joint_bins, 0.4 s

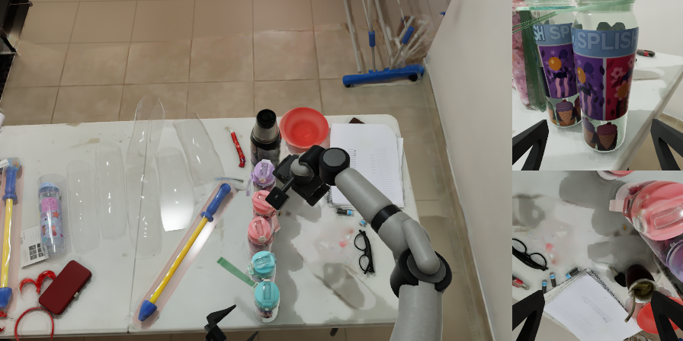R joints -72 20 -66 -63 -14 -14 -79, 545 -69 290, 0 0 -100, 68 73 0, 87. L joints 20 62 -44 -104 10 -45 1, 258 78 93, 66 -75 -7, -75 -66 -1, 87. Camera 20 31 1354, 48 1 -88, 0 -100 -1

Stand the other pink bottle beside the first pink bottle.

done
